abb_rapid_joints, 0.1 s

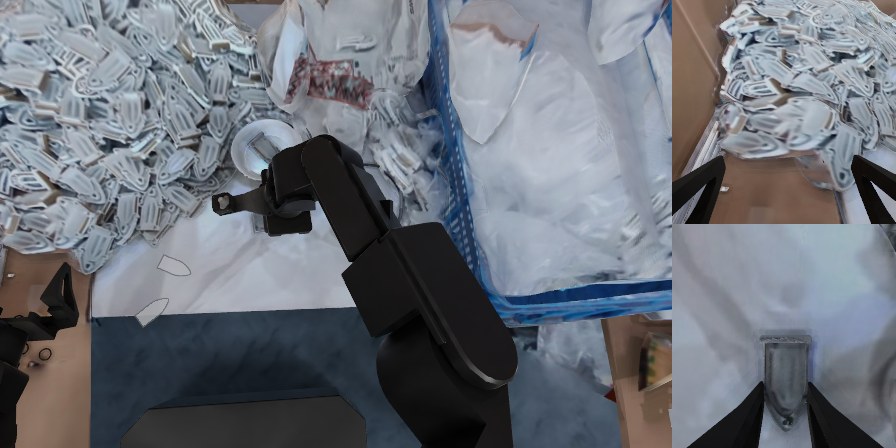R joints -59 16 61 -42 -24 72 44, 529 -136 13, -2 21 -98, 100 9 0, 32. L joints -4 -5 0 104 4 1 -31, 451 220 71, 94 -2 -35, -2 -100 -1, 99. Camera 326 -181 685, 27 -7 -96, -8 -100 5
T_ROB_R: MoveAbsJ [-59.3,16.5,61.1,-42.3,-23.8,71.9,43.6], vmax, fine, tool0;
T_ROB_R: g_MoveTo 32.0;
T_ROB_L: MoveAbsJ [-3.6,-5.0,0.3,104.1,4.5,0.7,-31.1], vmax, fine, tool0;
T_ROB_L: g_MoveTo 99.1;

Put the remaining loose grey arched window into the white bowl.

T_ROB_R: MoveAbsJ [-58.5,17.3,59.8,-45.3,-32.7,69.8,53.6], vmax, fine, tool0;
T_ROB_R: g_MoveTo 28.6;
T_ROB_L: g_MoveTo 99.7;
